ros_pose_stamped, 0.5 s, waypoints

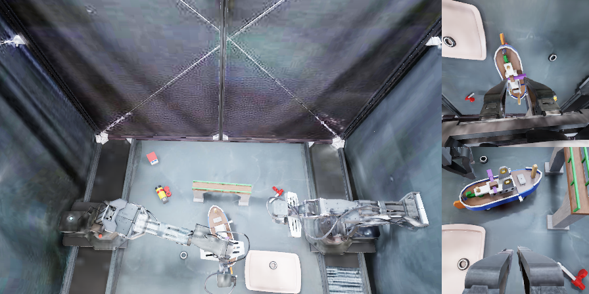R 1 -203 205, 0 57 -82, 100 -2 -1, 4. L -98 -11 137, 7 1 -100, -12 99 0, 36. Camera -222 6 1251, 44 0 -90, 2 -100 1
right_pose: {position: {x: 0.0007, y: -0.2025, z: 0.2047}, orientation: {x: -0.681, y: -0.668, z: -0.210, w: 0.212}}
right_gripper: {position: 0.0037}
left_pose: {position: {x: -0.0982, y: -0.0114, z: 0.1367}, orientation: {x: -0.061, y: 0.997, z: 0.001, w: 0.036}}
left_gripper: {position: 0.0361}

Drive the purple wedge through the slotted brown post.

right_pose: {position: {x: 0.0007, y: -0.2024, z: 0.2047}, orientation: {x: -0.681, y: -0.669, z: -0.210, w: 0.211}}
right_gripper: {position: 0.0039}
left_pose: {position: {x: -0.1076, y: -0.0340, z: 0.1097}, orientation: {x: -0.152, y: 0.987, z: 0.007, w: 0.044}}
left_gripper: {position: 0.0372}
